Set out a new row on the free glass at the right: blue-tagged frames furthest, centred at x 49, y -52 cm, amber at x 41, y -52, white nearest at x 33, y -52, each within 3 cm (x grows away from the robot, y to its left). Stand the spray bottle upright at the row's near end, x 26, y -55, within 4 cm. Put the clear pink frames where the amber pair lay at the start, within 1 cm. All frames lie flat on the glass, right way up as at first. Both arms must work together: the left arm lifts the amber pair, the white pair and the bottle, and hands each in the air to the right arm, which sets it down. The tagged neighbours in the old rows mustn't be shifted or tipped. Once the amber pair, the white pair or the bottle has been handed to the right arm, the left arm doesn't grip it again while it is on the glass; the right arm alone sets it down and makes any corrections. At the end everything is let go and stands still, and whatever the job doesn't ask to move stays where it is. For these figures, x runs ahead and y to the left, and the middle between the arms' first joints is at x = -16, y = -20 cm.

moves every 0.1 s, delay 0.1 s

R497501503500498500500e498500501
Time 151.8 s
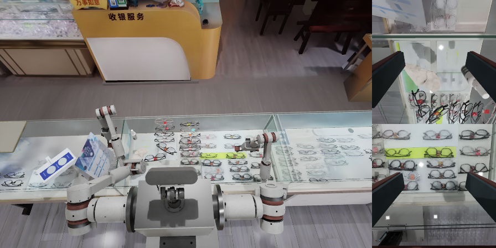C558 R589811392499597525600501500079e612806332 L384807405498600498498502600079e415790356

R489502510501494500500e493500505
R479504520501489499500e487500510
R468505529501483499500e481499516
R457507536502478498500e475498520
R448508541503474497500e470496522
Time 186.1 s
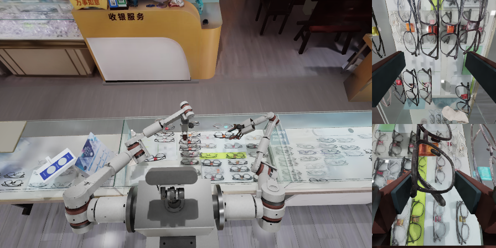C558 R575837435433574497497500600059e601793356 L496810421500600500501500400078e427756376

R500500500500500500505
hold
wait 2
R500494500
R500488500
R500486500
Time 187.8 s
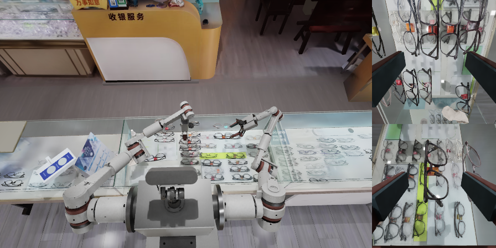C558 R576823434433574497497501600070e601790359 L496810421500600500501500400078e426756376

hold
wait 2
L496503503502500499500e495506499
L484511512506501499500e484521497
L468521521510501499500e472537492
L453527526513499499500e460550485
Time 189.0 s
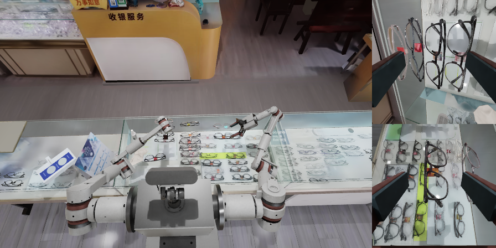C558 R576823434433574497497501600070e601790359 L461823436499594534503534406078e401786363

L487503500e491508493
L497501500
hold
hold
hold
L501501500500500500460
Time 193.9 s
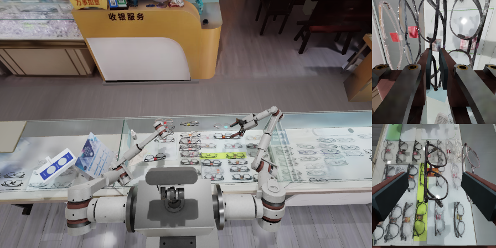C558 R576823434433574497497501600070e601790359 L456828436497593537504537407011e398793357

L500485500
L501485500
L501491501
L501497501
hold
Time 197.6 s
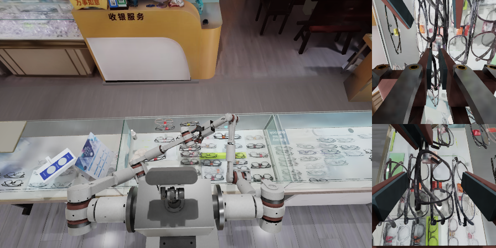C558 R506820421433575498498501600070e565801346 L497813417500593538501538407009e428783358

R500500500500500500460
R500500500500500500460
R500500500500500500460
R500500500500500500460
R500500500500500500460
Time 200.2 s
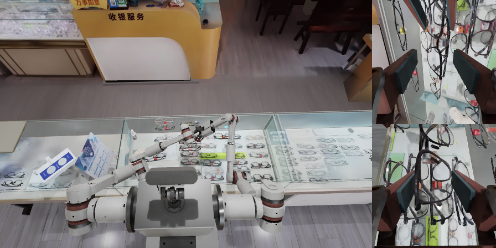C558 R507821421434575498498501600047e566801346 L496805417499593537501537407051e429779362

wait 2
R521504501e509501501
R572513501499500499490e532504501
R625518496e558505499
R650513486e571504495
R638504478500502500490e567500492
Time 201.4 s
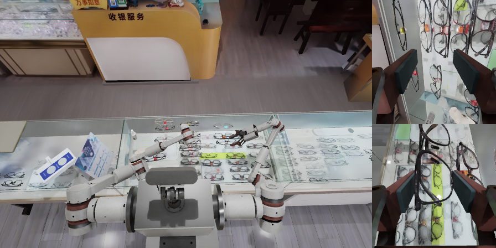C558 R573824415433574499498500600047e596802345 L496805417499593538501538407051e429779362

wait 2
R501505500
R501510500
R500511500
R500510499
R500508499
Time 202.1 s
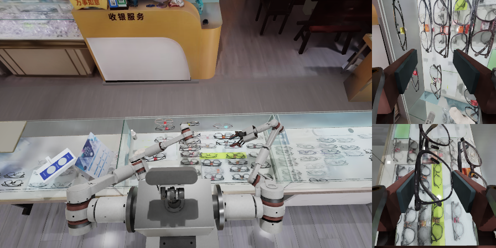C558 R573828415433574499498500600047e596803343 L496805417499593538501538407051e429779362

R500508500
R500506500
R500505499
R500505500
R500506500
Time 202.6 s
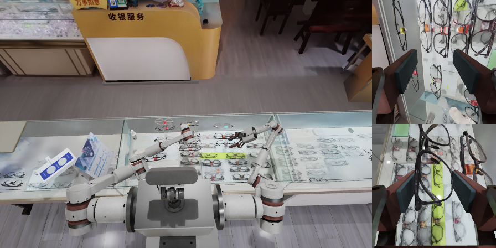C558 R573831415433574499498500600047e596804342 L496805417499593538501538407051e429779362

R500505499
R500505499
R500504500
R500503500
R500503500
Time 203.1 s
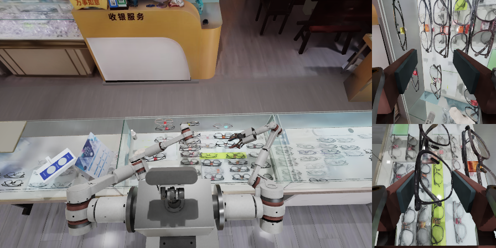C558 R573833415433574499498500600047e596805341 L496805417499593538501538407051e429779362

R500503500
R500503500
R500503500
R500503499
R500502499
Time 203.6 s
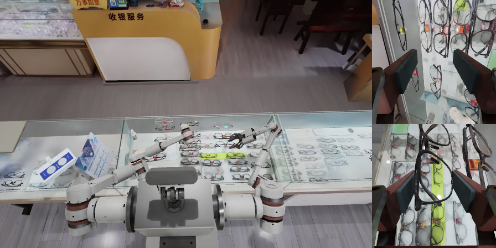C558 R573835415433574499498500600047e596805341 L496805417499593538501538407051e429779362

R500502500
R500503500
R500503500
R501502500
R501502500
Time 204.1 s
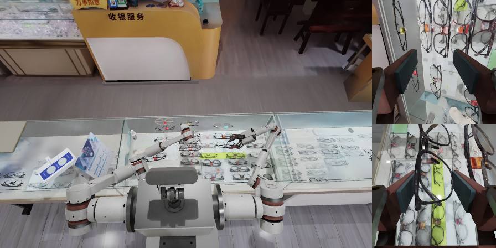C558 R573836415433574499498500600047e596805340 L496805417499593538501538407051e429779362

R500502500
hold
hold
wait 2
R500501500500500499520
R500501500500500499520
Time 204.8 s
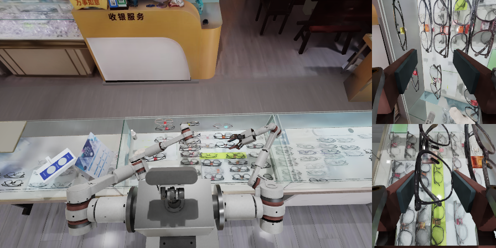C558 R573837415433574499498500600047e596805340 L496805417499593538501538407051e429779362

R500500500500500500519
R500500500500500500506
hold
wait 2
R500494500
R500488500
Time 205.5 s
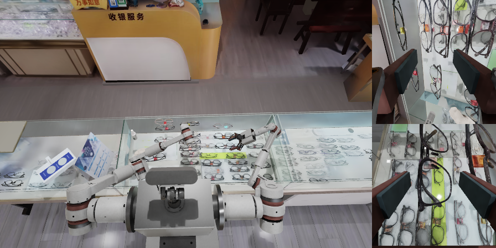C558 R573837415433575498498500600066e596805340 L496805417499593538501538407051e429779362

R500486500
R500485501
R500485501
R500491501
R500491500
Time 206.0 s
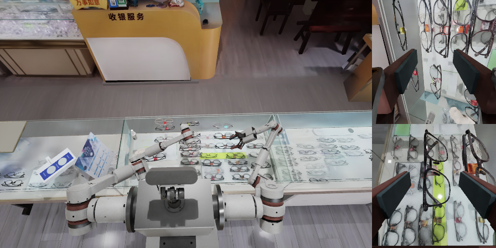C558 R573831414434575498498501600066e596804342 L496805417499593538501538407051e429779362

R500487500
R500485501
R501486501
R501486500
R500491500
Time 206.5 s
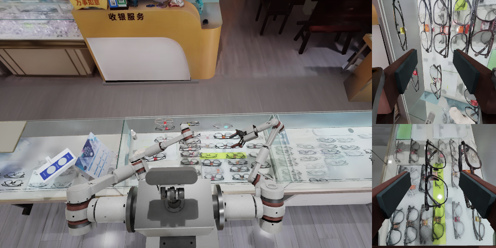C558 R573824414434575498498501600066e596802345 L496805417499593538501538407051e429779362

R500497501
hold
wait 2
L495505510501499499500e494504499
L480518534505499497500e477516496
L456532560510498496500e457529492
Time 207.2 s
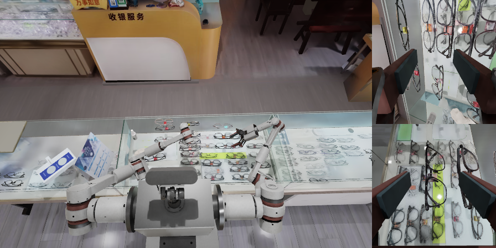C558 R573823414434575498498500600066e596802345 L495806421501592540502540408051e426781361

L432537575514498498500e443535487
L418533574516498502500e440533483
L420525560515499505500e448526483
L444514536510500504500e465516487
L476506513503499502500e486506494
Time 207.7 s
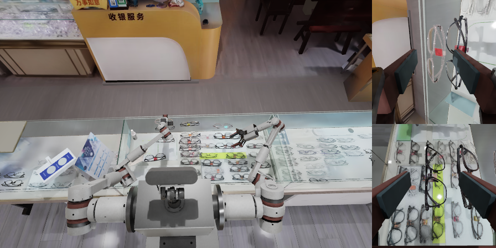C558 R573822414434575498498500600066e596802345 L460820455499578562502562422051e402795355

L495502502
hold
hold
hold
L500503502500500500475
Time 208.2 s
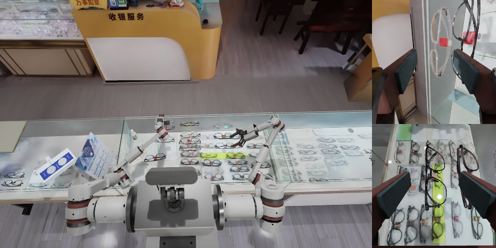C558 R573822414434575498498500600066e596802346 L457821457498577563502563423051e399796353

L499506504500500500475
L499507505500500500483
L499507505
L499507506
L499507506
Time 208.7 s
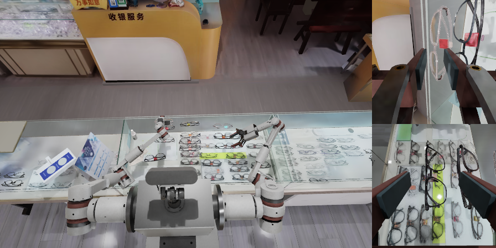C558 R573822414434575498498500600066e596802346 L457824459498577563502563423025e399796353

L499506505
L499506505
L499506504e495497503
L500505504e495497503
L499504504
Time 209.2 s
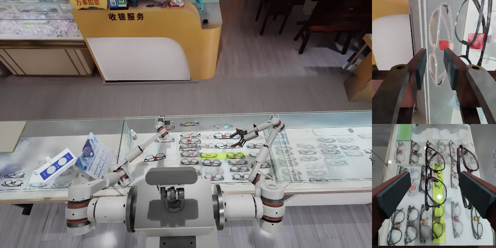C558 R573822414434575498498500600066e596802346 L457827461498578563502563422025e398795354

L500503503
L500503503
L500503503
L499503503
L499503502
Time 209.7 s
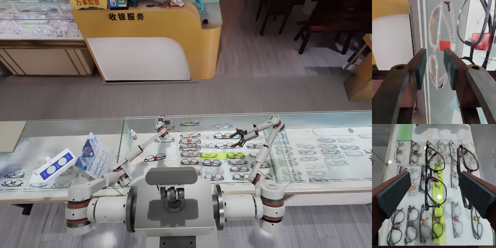C558 R573822414434575498498500600066e596802346 L457829463498578563501563422025e398795354

L500502502
L500502502
L500502502
L500502501
L500502501
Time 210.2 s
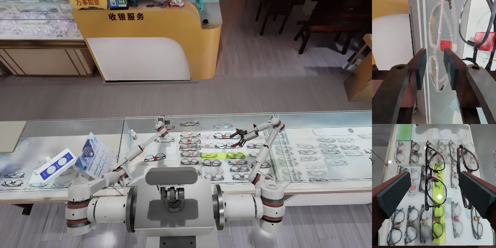C558 R573822414434575498498500600066e596802346 L456830464498578563501563422025e398795355

L500502502
L500502502
L499502502
L499502501
L500502501
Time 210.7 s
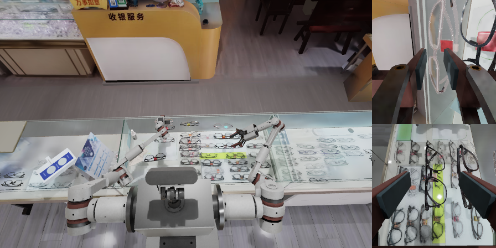C558 R573822414434575498498500600066e596802346 L456831465498577563501563423025e398795355

L500502502
L500502501
hold
hold
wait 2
L500500500500500500476
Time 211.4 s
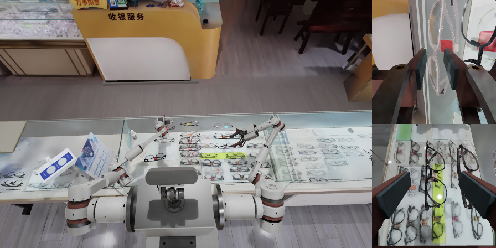C558 R573822414434575498498500600066e596802346 L456832465498578563501563422025e398795355

L500500500500500500476
L500500500500500500486
L500500500500500500495
hold
hold
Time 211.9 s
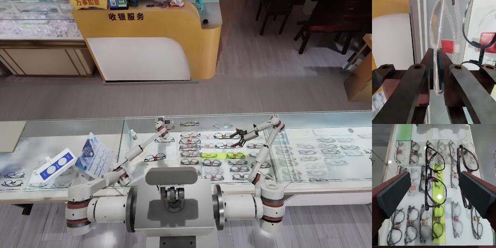C558 R573822414434575498498500600066e596802346 L456832465498577563502563423005e398794355

hold
L500494500
L499488500
L500485500
L501485501
L501485501
L500491500
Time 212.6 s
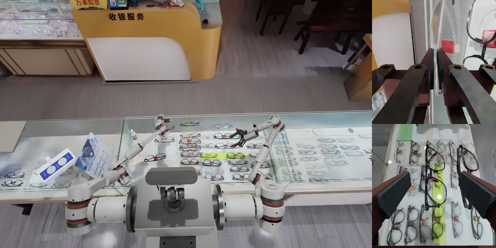C558 R573822414434575498498500600066e596802346 L455827465498578563502563422005e398793357

L500491500
L500487500e496494507
L500484501e496492508
L502484501
L500485501
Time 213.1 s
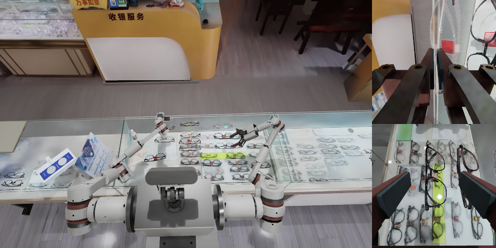C558 R573822414434575498498500600066e596802346 L456820465498578563501563422005e398790359

L500491500
L500497500
hold
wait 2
L502500493499501500497e499501499
L507502474494505500497e497502498
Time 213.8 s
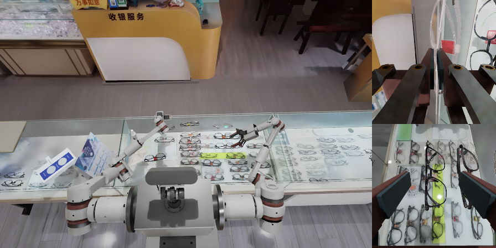C558 R573822414434575498498500600066e596802346 L456817465498578563502563422004e398789360

L513503450488511501497e495503497
L515501430484517502497e494504497
L514499417482521503497e493505496
L509496413483524504497e492505496
L502494419486524504497e492504496
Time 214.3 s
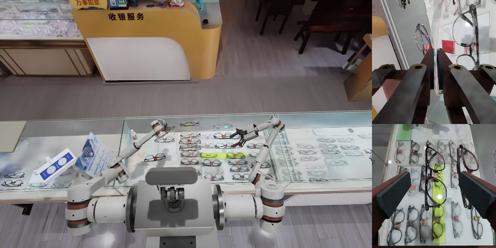C558 R573822414434575498498500600066e596802346 L463817432509592539476540412004e395791359

L497494435489520504497e494504496
L496495460494513503497e497502498
L499497485498505501497e498501499
L499500497
hold
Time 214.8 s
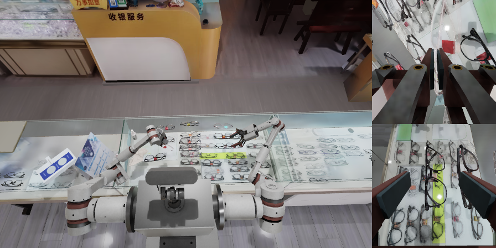C558 R573822414434575498498500600066e596802346 L463815408513596523453527416004e393792357

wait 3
L500506500
L500511500
L499512500
L499511500
L500510500e504510490
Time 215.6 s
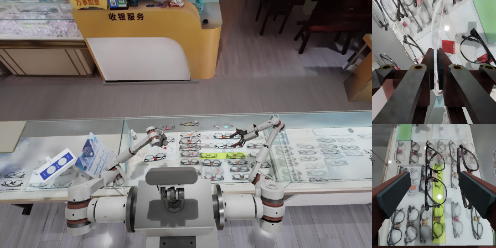C558 R573822414434575498498500600066e596802346 L463819408513596523453527416004e392794356

L500509500e506510489
L501509499
L499506500
L499505500
L500506500
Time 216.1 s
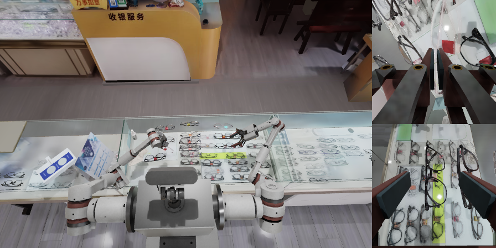C558 R573822414434575498498500600066e596802346 L463823408513596523453527416004e393797352

L500506500e504507492
L500505500e506507491
L501505499
L500504499
L499503500
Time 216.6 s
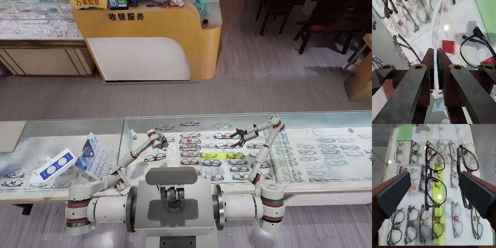C558 R573822414434575498498500600066e596802346 L462826408512596523453526416004e394799350

L500503500
L500503500
L500503500e505505494
L500503500e506505493
L501503499
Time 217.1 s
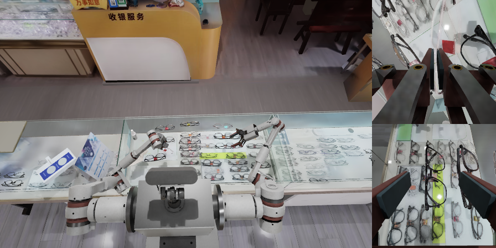C558 R573822414434575498498500600066e596802346 L462827408512596524452527416004e394800349

L500502500
L499502500
L500503500
L500503500
L500502500
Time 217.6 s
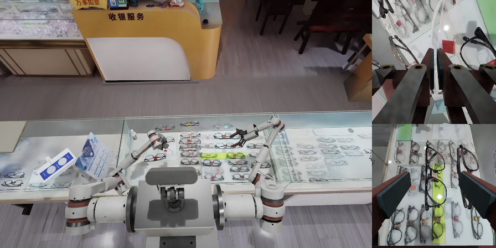C558 R573822414434575498498500600066e596802346 L462829408513596523453526416004e395801347

L500502500
L500503500e504504495
L500502500e504504495
hold
hold
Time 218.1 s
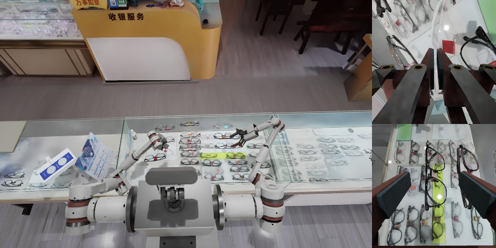C558 R573822414434575498498500600066e596802346 L462830408512596523453526416004e396802346

hold
hold
L500500500500500499540
L500500500500500499540
L499500500500500500540
L500500500500500500526
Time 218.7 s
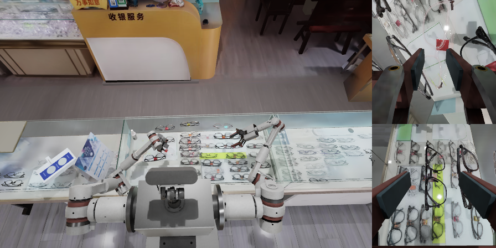C558 R573822414434575498498500600066e596802346 L462830408513596523453526416038e396802346

L500500500500500500513
L500500500500500500505
hold
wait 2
L500494500
L500488500
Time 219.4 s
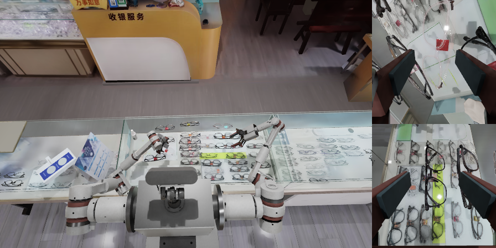C558 R573822414434575498498500600066e596802346 L462830408512597523453526416056e396802346

L500486500
L500485500
L501485501
L501485501
L501485501
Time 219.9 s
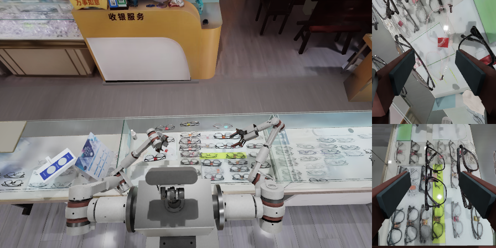C558 R573822414434575498498500600066e596802346 L462823408512597523452526416056e398800349

L500486501
L500492500
L501498500
hold
hold
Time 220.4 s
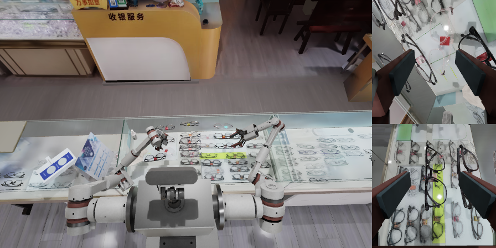C558 R573822414434575498498500600066e596802346 L462819408513597523452526416056e399797352

hold
L481494512499495502500e498495506
L441480533496483506500e495484518
L415467541493475507500e493475527
L432469529494479505500e494478522
L471485512498491502500e497489510
L494497503
